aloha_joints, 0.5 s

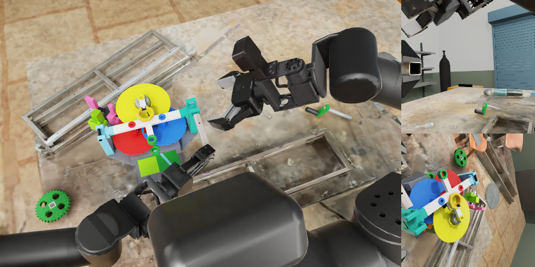R joints -70 -80 51 -137 -99 48 0, 388 -123 327, 45 69 -57, 84 -54 0, 106. L joints 104 130 64 -144 -37 36 11, 309 -84 249, 43 -90 -1, 5 4 -100, 15. Camera 12 44 877, 48 -18 -86, -35 -94 0
[1.823, 2.267, 1.112, -2.506, -0.638, 0.632, 0.194, 0.14, -1.219, -1.397, 0.884, -2.397, -1.727, 0.831, -0.001, 0.99]

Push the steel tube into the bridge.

[1.875, 2.306, 1.129, -2.491, -0.607, 0.672, 0.220, 0.00, -1.219, -1.397, 0.884, -2.397, -1.727, 0.831, -0.001, 1.00]
